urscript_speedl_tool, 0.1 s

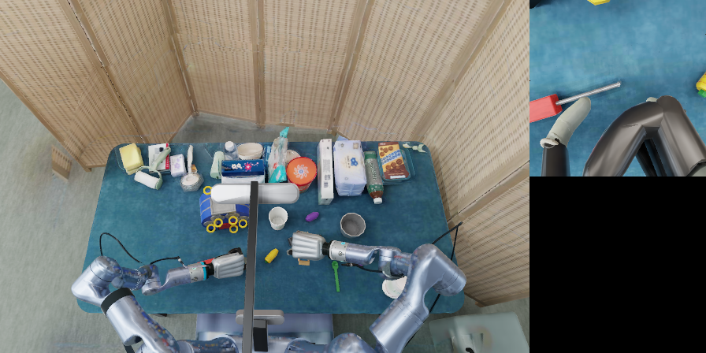R 118 1159 309, 0 100 8, -100 0 6, 38, tips -10 90 122, -22 126 145, -32 79 99, -43 85 79, -59 88 69. L -119 1244 302, 6 94 32, 100 -4 -7, 54, tips 16 86 128, 33 136 145, 27 81 76, 46 85 70, 60 86 57. Camera 1303, -1 89 45, 100 1 0

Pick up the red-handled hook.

speedl(in_tool([0.000, 0.000, 0.000, 0.00, 0.00, 0.00]), a=5) # right
rq_move(164) # right
set_thumb([0.000, 0.000, 0.000]) # right
set_index([0.000, 0.000, 0.000]) # right
set_middle([0.000, 0.000, 0.000]) # right
set_ring([0.000, 0.000, 0.000]) # right
set_little([0.000, 0.000, 0.000]) # right
speedl(in_tool([-0.040, -0.117, 0.000, -0.07, -0.03, 0.95]), a=5) # left
rq_move(131) # left
set_thumb([0.000, 0.000, 0.000]) # left
set_index([0.000, 0.000, 0.000]) # left
set_middle([0.000, 0.000, 0.000]) # left
set_ring([0.000, 0.000, 0.000]) # left
set_little([0.000, 0.000, 0.000]) # left
